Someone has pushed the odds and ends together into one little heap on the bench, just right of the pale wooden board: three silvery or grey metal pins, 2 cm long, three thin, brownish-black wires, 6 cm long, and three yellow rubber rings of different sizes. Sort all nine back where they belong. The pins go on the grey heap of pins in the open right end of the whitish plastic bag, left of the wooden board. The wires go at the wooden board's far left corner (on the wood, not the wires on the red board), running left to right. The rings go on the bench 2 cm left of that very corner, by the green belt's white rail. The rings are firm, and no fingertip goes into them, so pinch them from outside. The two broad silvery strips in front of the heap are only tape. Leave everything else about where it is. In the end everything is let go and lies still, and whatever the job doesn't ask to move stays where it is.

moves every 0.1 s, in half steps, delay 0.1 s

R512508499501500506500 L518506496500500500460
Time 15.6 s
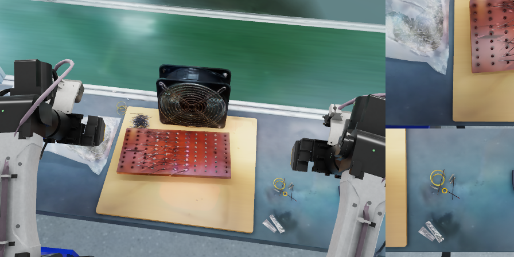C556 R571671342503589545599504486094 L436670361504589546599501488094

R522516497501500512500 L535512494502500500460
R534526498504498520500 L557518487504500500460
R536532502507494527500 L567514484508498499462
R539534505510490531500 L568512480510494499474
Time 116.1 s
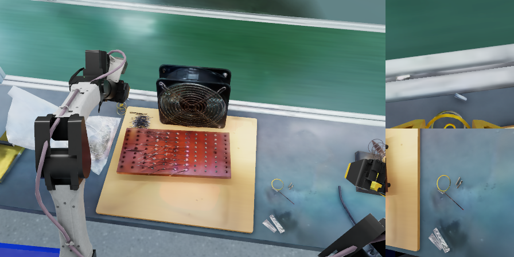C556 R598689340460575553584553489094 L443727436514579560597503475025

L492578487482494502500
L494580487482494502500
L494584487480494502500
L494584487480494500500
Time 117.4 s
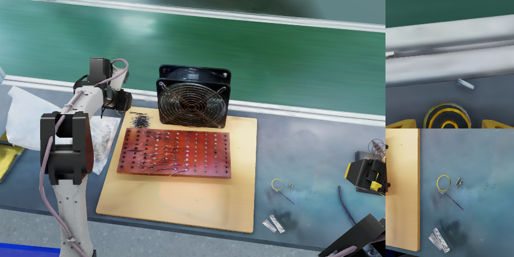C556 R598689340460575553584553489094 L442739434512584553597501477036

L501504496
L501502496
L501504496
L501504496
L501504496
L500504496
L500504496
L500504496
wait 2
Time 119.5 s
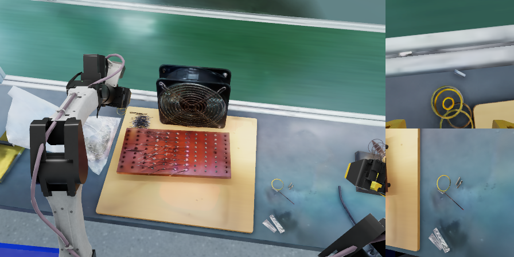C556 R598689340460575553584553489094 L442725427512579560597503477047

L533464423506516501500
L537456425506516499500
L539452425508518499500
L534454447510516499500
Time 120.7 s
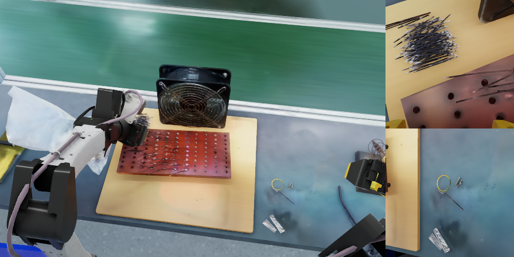C556 R598689340460575553584553489094 L461721393522581554590504457047

L563480472502508498500
L578480464502510498500
L555480473502506498500
L553480473502504498500
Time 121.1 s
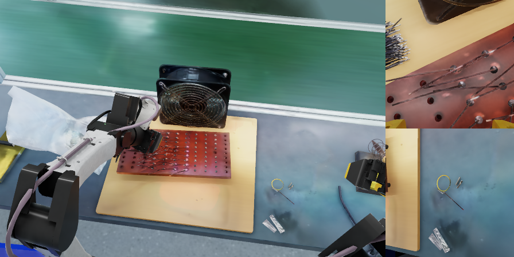C556 R598689340460575553584553489094 L472721389526581552587503451047

L559480475502502498500
L579480468502506498500
L556480477
L554478479504502498500
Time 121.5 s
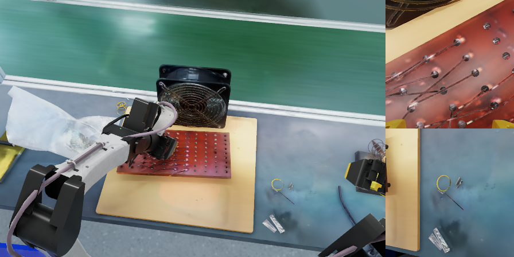C556 R598689340460575553584553489094 L483721384529582549584503446047

L562478480504502500500
L581478474502506498500
L559476487
L560476493504502498500
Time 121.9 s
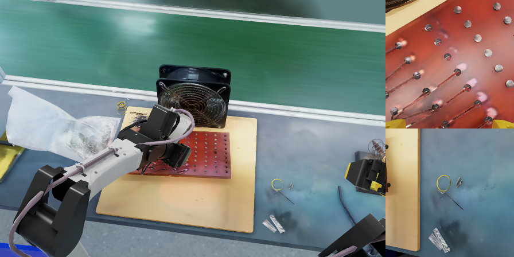C556 R598689340460575553584553489094 L493721378530583547582503443047

L569480491504504498500
L589482483502508498500
L565482490
L564480492502502498500
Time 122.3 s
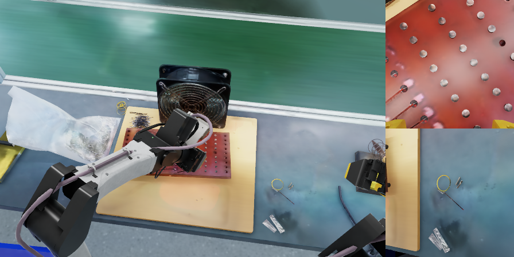C556 R598689340460575553584553489094 L503721374532583545579503438047

L569478489502504498500
L589480483503506496500
L567480490503504496500
L565482490501502496500
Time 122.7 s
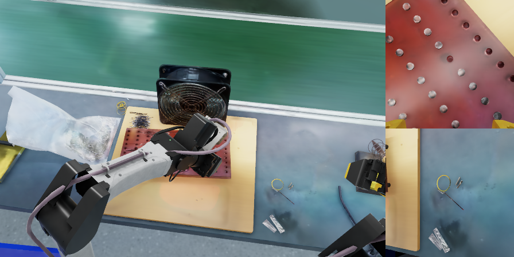C556 R598689340460575553584553489094 L514721370534584543576503435047

L573482489502504498500
L590482481502506498500
L569484485501504496500
L565486488501504496500
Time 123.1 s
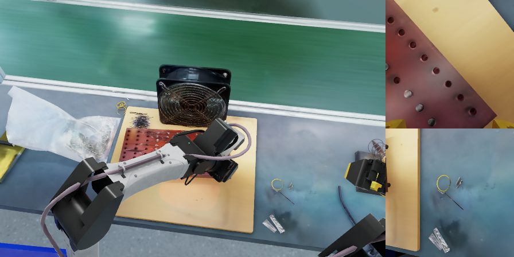C556 R598689340460575553584553489094 L525722367535584540573503431047

L571488487501504496500
L590492479502508498500
L568492484502506498500
L567498486501504496500
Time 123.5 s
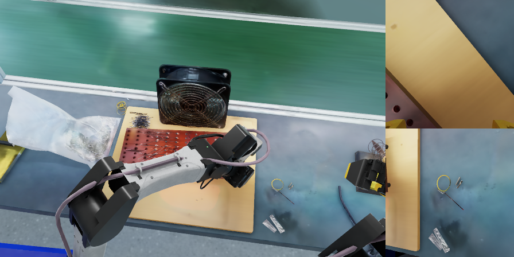C556 R598689340460575553584553489094 L535723363537585538569502428047

L569502487501504496500
L576506483501506496500
L567506484500506498500
L553506491
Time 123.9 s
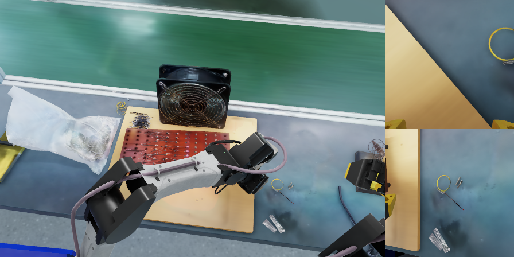C556 R598689340460575553584553489094 L544727360538585536566502425047

L544504501
L540506501
L538504501503498496500
L536500502505498493500
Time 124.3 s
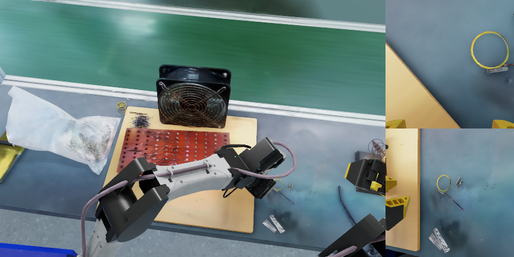C556 R598689340460575553584553489094 L548731359537586535566502425047

L534494502505498493500
L533494504503498494500
L533496504503498496500
L533496504503498496500
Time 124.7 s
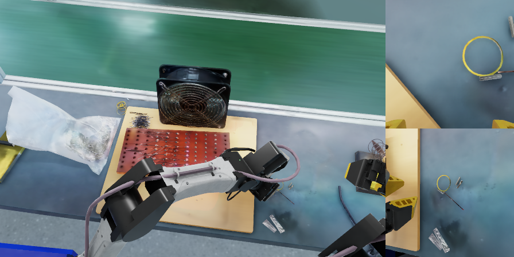C556 R598689340460575553584553489094 L550732359537586535566502425047

L529492503503500494500
L525488503503500494500
L521486504503500494500
L518486502503500496500
